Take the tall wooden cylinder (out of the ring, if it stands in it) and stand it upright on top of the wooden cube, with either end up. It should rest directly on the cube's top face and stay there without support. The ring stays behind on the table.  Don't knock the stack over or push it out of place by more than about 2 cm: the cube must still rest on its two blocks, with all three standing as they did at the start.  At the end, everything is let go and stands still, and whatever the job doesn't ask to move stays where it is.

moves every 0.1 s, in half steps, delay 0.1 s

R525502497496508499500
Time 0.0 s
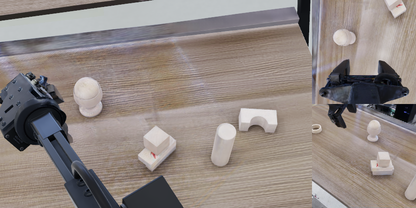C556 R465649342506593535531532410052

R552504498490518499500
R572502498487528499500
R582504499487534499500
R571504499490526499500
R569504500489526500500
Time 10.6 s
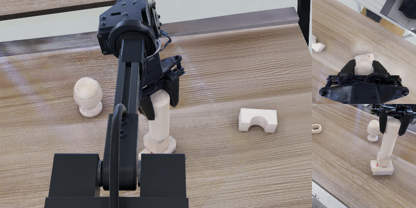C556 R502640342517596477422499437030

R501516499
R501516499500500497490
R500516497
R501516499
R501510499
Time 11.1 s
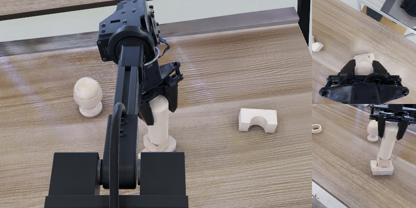C556 R501643341518596478422500437030

R501504499
hold
hold
hold
R501502501499500499515
R500500500499500499515
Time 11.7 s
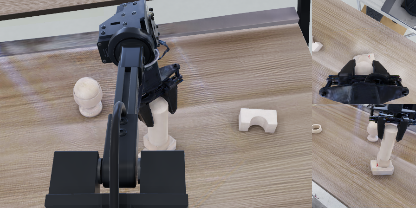C556 R501644341518596478422500437031

R500500500499500499511
hold
hold
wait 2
R500480500501498501508
R501462499501498501508
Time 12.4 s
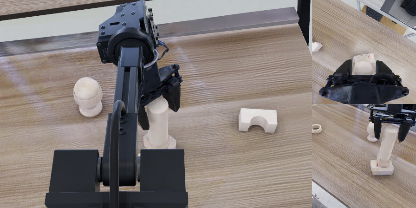C556 R501644341518596477422499438045

R497448497504498501505
R494442497
R489444489504500501500
R483448483
R487468487
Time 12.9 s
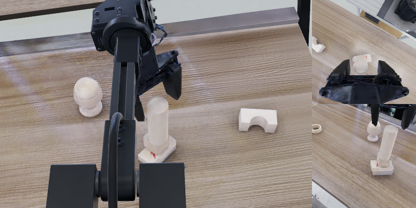C556 R500634339518596476422499437051

R494484497
R497494500
R499494499
R500494500
R497494500
R500496500
hold
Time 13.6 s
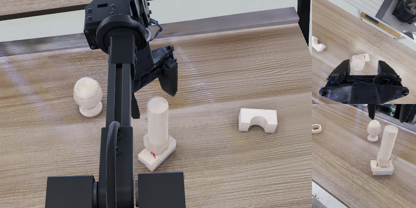C556 R499631339518596478423500437051

hold
hold
hold
hold
hold
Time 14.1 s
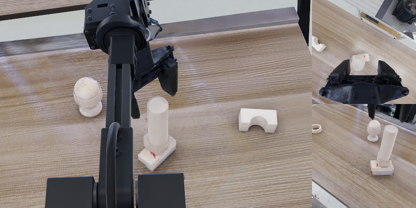C556 R499631339518596478422500437051

hold
hold
hold
hold
hold
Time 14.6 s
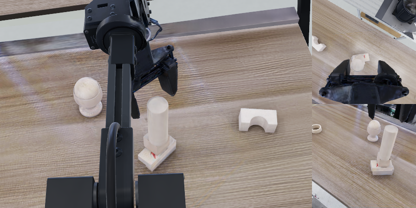C556 R499631339518596478422500437051

hold
hold
hold
hold
hold
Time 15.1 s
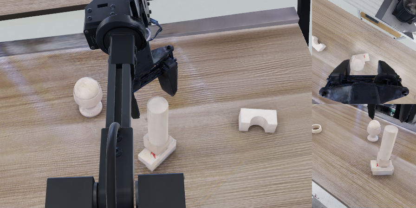C556 R499631339518596478422500437051

done
